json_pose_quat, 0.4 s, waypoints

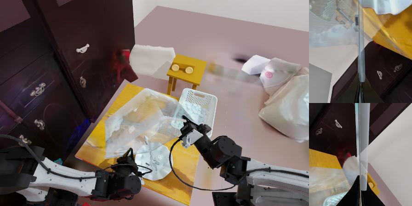R 231 -139 308, 86 50 8, 30 -64 71, 2. L 171 77 133, 96 -18 -23, -1 76 -65, 3. Camera -122 -9 812, 65 -2 -76, 1 -100 3
{"right": {"position": [0.231, -0.139, 0.308], "rotation": [0.098, 0.537, 0.414, 0.728], "gripper": 0.002}, "left": {"position": [0.171, 0.077, 0.133], "rotation": [0.556, -0.209, 0.756, -0.275], "gripper": 0.003}}

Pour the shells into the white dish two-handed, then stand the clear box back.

{"right": {"position": [0.228, -0.139, 0.306], "rotation": [0.102, 0.533, 0.423, 0.726], "gripper": 0.000}, "left": {"position": [0.167, 0.077, 0.134], "rotation": [0.561, -0.210, 0.750, -0.280], "gripper": 0.000}}
